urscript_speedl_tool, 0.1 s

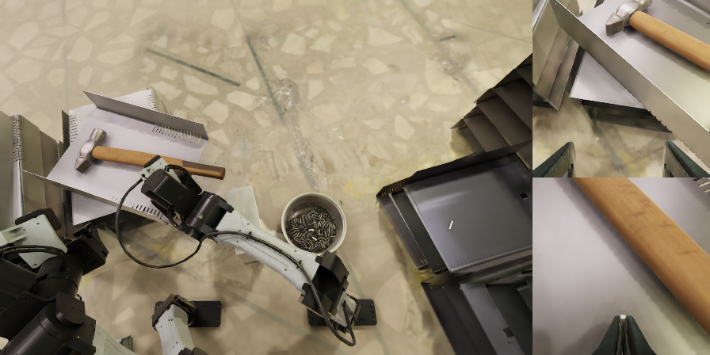R -262 619 244, -58 61 54, 69 1 73, 4. L -372 495 93, -40 61 69, 87 0 49, 55. Camera 881, -1 92 40, 100 1 0

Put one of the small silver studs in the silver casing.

speedl(in_tool([0.001, -0.004, 0.032, -0.02, -0.02, 0.02]), a=5) # right
rq_move(255) # right
speedl(in_tool([0.000, 0.000, 0.000, 0.00, 0.00, 0.00]), a=5) # left
rq_move(110) # left
